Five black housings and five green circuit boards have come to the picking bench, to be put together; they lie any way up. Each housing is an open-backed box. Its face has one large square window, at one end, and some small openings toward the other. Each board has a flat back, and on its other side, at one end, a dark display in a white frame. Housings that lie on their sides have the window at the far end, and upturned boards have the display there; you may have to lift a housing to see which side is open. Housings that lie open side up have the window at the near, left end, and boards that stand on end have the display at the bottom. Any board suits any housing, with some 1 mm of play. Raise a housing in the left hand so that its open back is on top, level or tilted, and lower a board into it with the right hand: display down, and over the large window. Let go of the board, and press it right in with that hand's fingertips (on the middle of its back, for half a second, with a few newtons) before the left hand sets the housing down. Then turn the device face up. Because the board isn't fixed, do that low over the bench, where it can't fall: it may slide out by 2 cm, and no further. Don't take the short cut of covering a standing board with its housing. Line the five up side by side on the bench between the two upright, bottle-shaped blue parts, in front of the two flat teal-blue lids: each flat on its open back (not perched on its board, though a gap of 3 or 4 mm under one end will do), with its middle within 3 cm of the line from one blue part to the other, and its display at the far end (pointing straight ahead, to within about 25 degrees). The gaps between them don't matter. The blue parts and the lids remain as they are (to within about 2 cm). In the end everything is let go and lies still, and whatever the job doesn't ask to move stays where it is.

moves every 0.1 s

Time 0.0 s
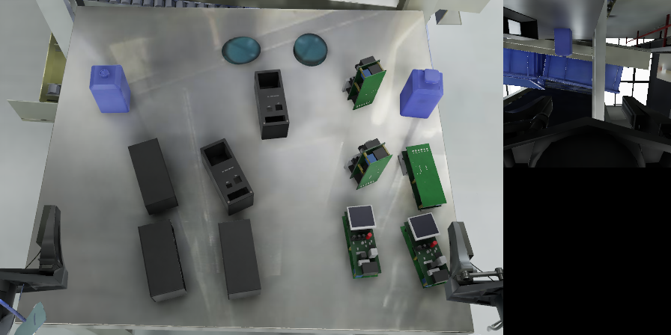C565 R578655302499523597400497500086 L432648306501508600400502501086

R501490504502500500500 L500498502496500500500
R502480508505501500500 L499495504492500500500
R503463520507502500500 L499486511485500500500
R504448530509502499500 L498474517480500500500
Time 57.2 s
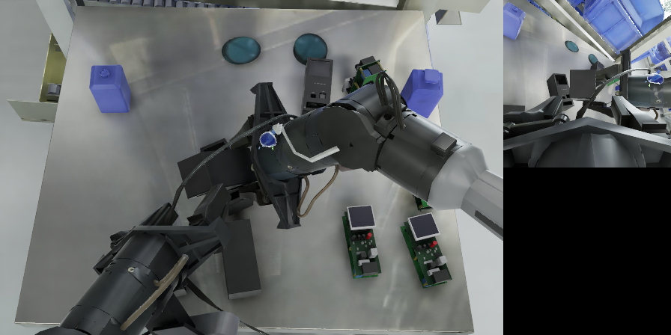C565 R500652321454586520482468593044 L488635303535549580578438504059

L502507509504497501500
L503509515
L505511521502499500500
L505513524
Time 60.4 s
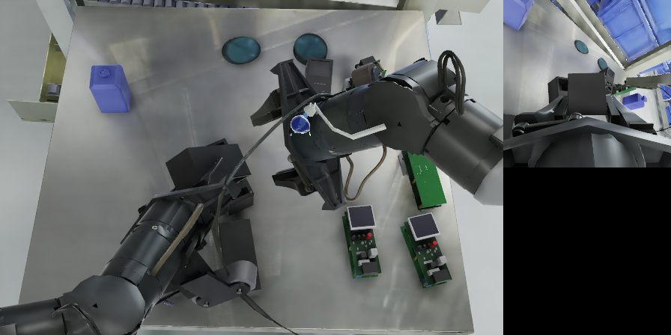C565 R510644325454585526461455580058 L489646315530554579569431521040

R535507549538466482495 L491523489468477459490
R539510550539465479495 L494521487466476455490
R541510546537466476500 L501516486467475452490
R543511545537466473500 L507510485467475450490
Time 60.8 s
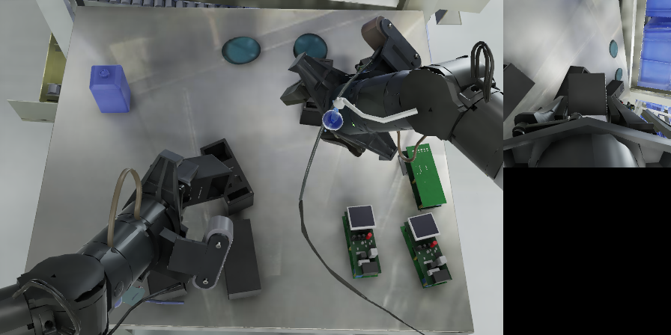C565 R523648339459582540425445537054 L483652314532564569522424561040

R546511542534467471500 L515503484468476448490
R548511540533467469500 L520497485470476446490
R550511536530469467500 L523490487471477445490
R551512533529470465500 L526484490472477443490
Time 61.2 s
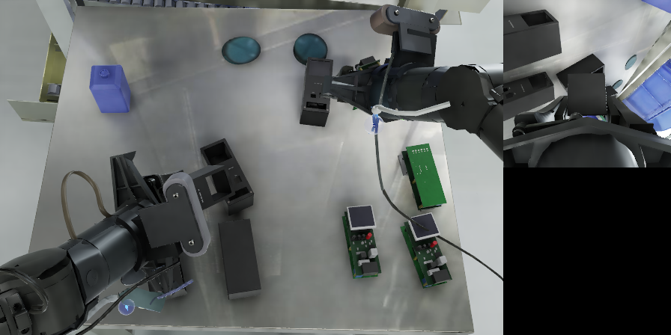C565 R538652349467579552406469488054 L483653311544566562466449579040

R546511526523475468500 L528476493473478442490
R542511521518479472500 L528470495474478441490
R526506514511487483500 L527464499476478440490
R515503510507494491500 L525459502477478438490
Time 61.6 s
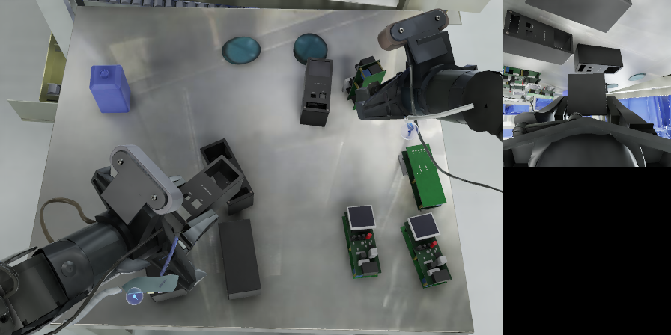C565 R549656353474578558407497462054 L487650310557557559429499570040

R506499508504499497500 L521453506478478438490
R503499507 L518449509479478437490
R503498507 L513447513480478437490
R503498507 L509446515481479437490
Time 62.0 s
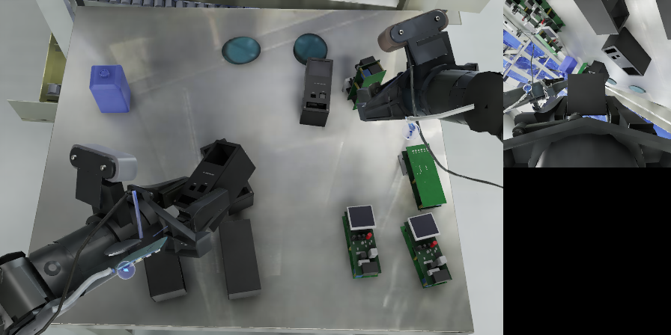C565 R550656353475577558408499462054 L490643311567541562428556541040

R503499506 L503446517482479437490
R503499504 L498446518483479437490
R501498503 L493448518483479437490
R501498501 L488451519483478438490
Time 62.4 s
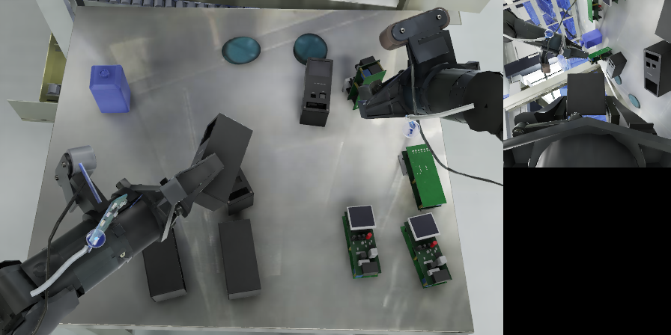C565 R550656354475577559407499462054 L490635314569522569464593506040

L485457518483479438490
L481463519483479439490
L480475516481479441490
L480484513479480443490
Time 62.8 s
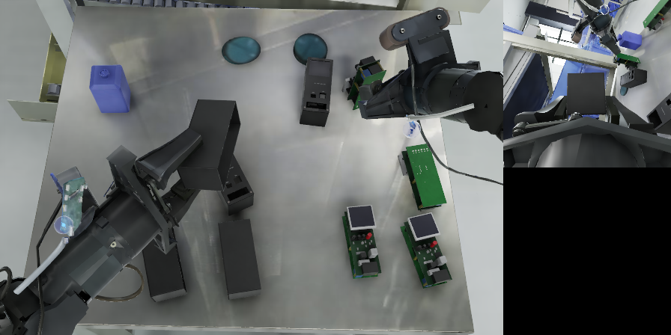C565 R551656354476577560407500462054 L489631316563507578520595475040

L481495507478480446490
L482504503478480449490
L488509495481484459490
L494511490485488468490
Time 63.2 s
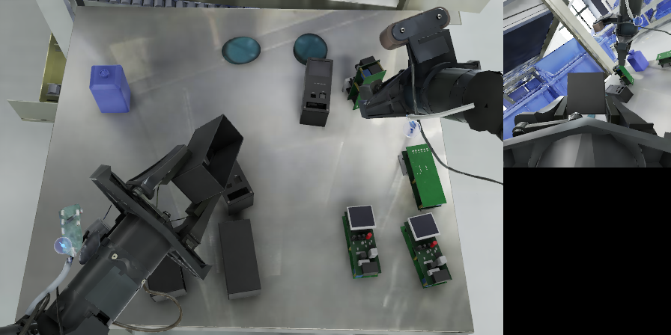C565 R551656355476576560407500462054 L489636314555507583560566455040

L493503495494491480490
L489494502501491488490
L486487507506491493490
L487485508508492495490
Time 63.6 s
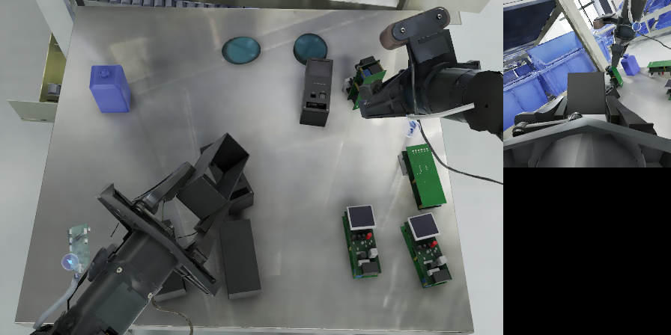C565 R551656355476576560407500462054 L490640310555510583569551449040

L487485508508492496490
L487485508508492497490
L488485507508493497490
L489486507507494497490
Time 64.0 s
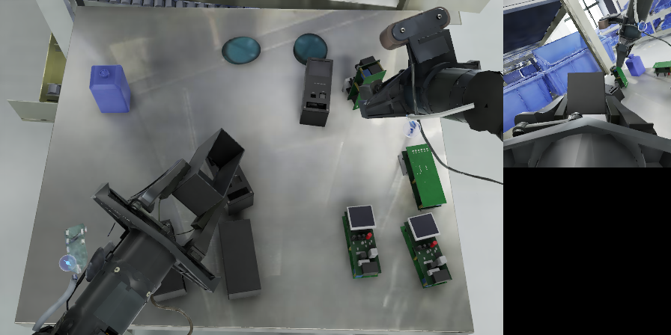C565 R551656355476576560407500462054 L489639311552507585571552452040

L492488505506495497490
L494490504505496498490
L496493503503497498490
L498496501
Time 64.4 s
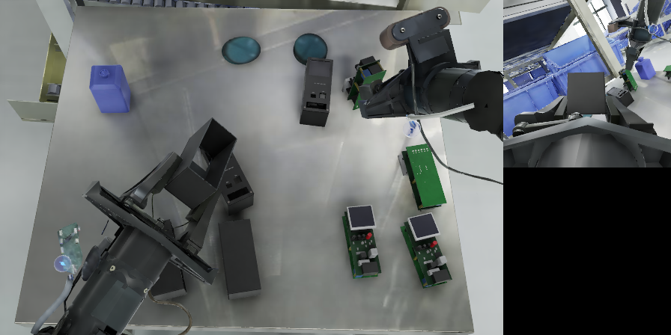C565 R551656355476576560407500462054 L487636312549502587574552457040

hold
hold
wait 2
R499503504
R498506508502501501500
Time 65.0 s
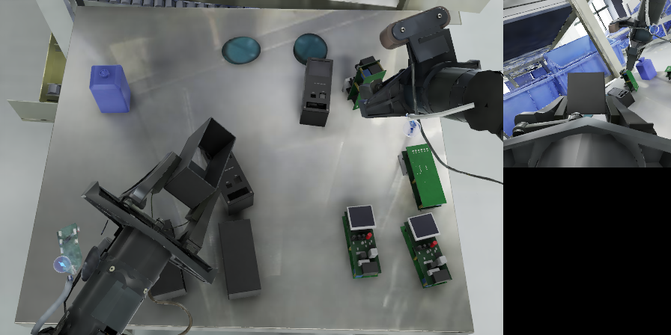C565 R551656355476576560407500462054 L487636312549502587574552457040

R496515512503502501500
R495524515503503501500
R493530514
R492531512499501500500
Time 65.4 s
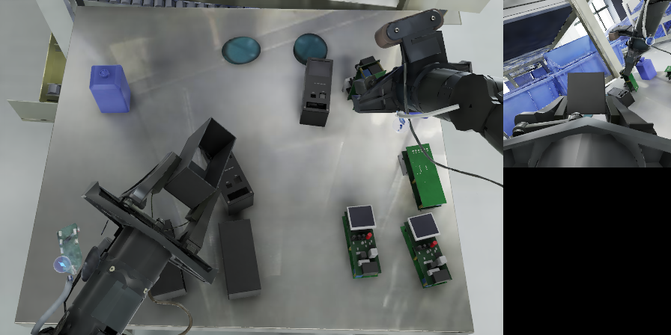C565 R550661360477574563406500466054 L487636312549502587574552457040

R492526508
R493522506498499499500
R495513503
R496507501
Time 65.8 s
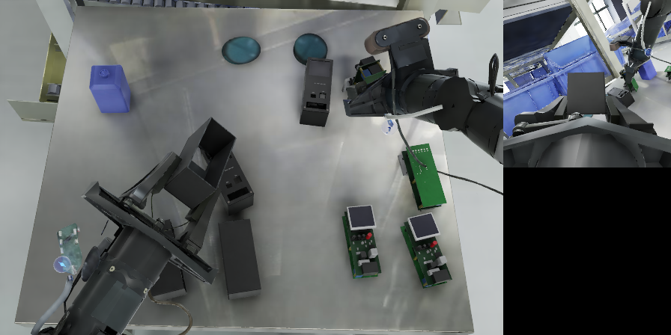C565 R549668362478576561406499467054 L487636312549502587574552457040

R496502501
R496501500
R496501500
R496501500
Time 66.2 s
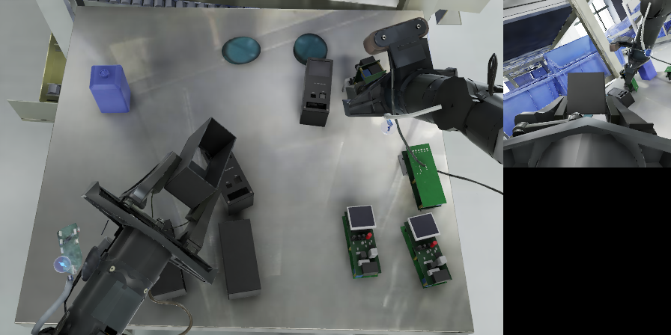C565 R549668362477576562406499466054 L487636312549502587574552457040

R497501500
R498501500
R499500500500499499460
R500500500500500500460
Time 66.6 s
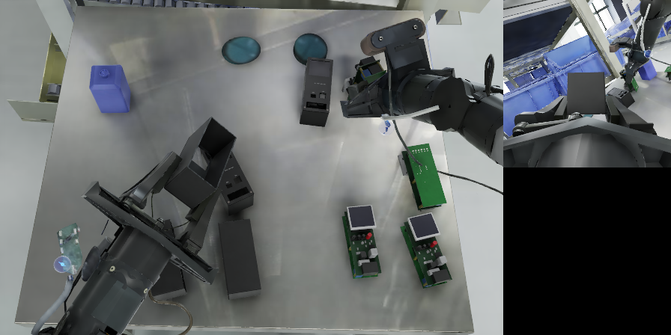C565 R548668362477576561406500466037 L487636312549502587574552457040

R500500500500500500461
R500500500500500500467
R500500500500500500467
R500500500500500500467
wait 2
R501494497499499499490
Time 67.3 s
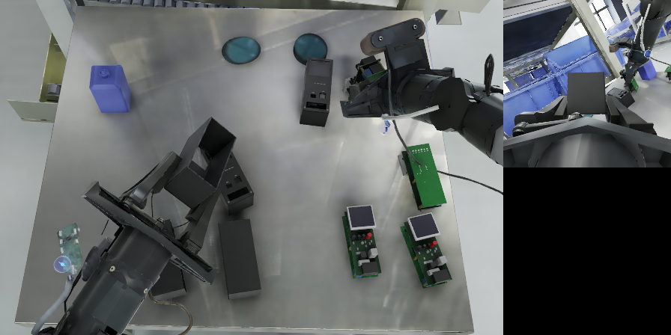C565 R548668362477576561406500465034 L487636312549502587574552457040

R501487494499498499490
R496472490500494496490
R491456486501491494490
R476447481506480488490
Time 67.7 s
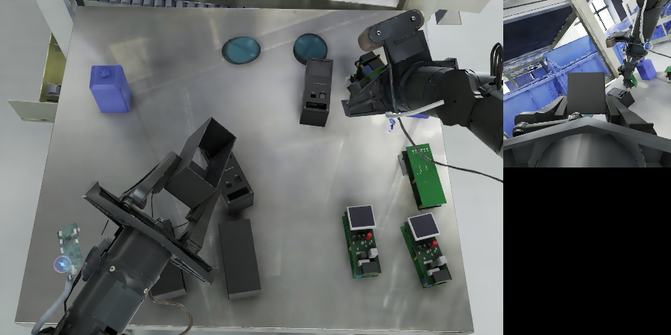C565 R546661359476577559409504458034 L487636312549502587574552457040

R462447474510470482490
R450452466514460475490
R445456461517454472490
R448457457520452470490
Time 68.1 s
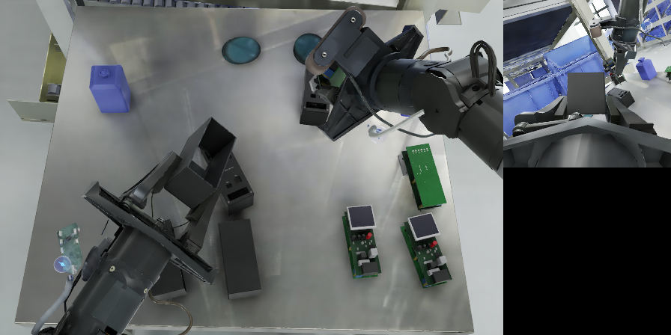C565 R529646349469576557441531426034 L487636312549502587574552457040

R452457454522452469490
R458455451524453469490
R463455450526454469490
R470453450527456471490
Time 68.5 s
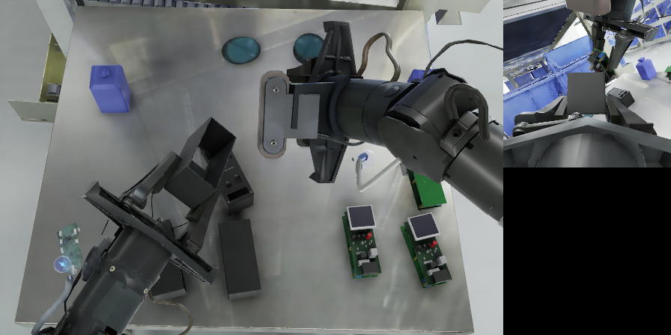C565 R515634335462574555494558419034 L487636312549502587574552457040

R474453449529458472490
R479463456525466478490
R482473464521474484490
R485490477512485492490
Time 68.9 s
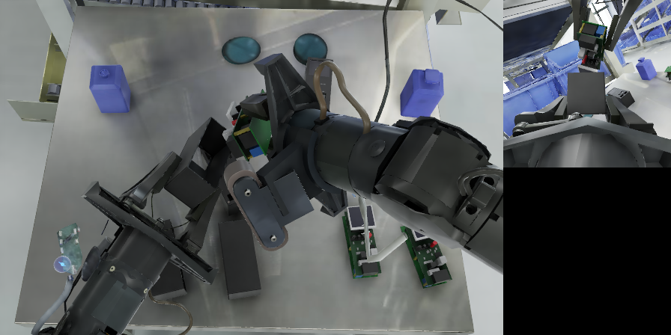C565 R504622318454569556543572446034 L487636312549502587574552457040

R488501485506493496490
R494504494503498499490
R498503499
R500500503
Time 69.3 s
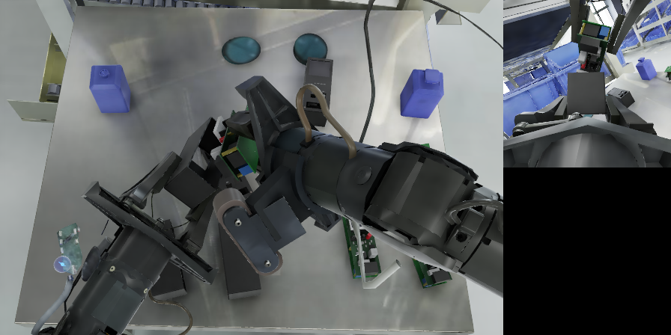C565 R502623315453569555547572450034 L487636312549502587574552457040

R501498503
R501498504
R501498504
R501499503
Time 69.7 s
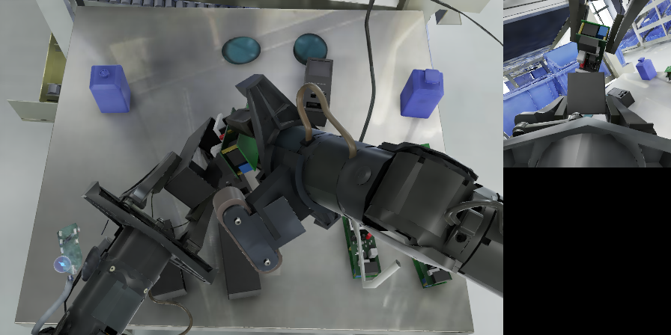C565 R502622315453568556547573450034 L487636312549502587574552457040

R501500502
hold
hold
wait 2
R498501500501501502490
